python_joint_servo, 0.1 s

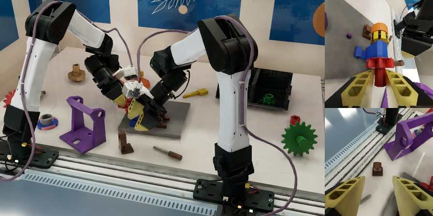R joints 45 98 61 -43 -46 -78, 141 7 91, -43 58 -69, 80 60 1, 56. L joints -16 122 78 -71 56 65, 257 85 70, -45 -73 -51, -72 -5 69, 20. Camera -816 -344 756, 82 23 -52, 27 -96 0
right.servo_j([0.777, 1.716, 1.067, -0.753, -0.795, -1.359])
right.gripper.move(0.056)
left.servo_j([-0.286, 2.124, 1.369, -1.231, 0.977, 1.128])
left.gripper.move(0.020)

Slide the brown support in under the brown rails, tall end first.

right.servo_j([0.789, 1.721, 1.055, -0.749, -0.774, -1.347])
right.gripper.move(0.055)
left.gripper.move(0.000)
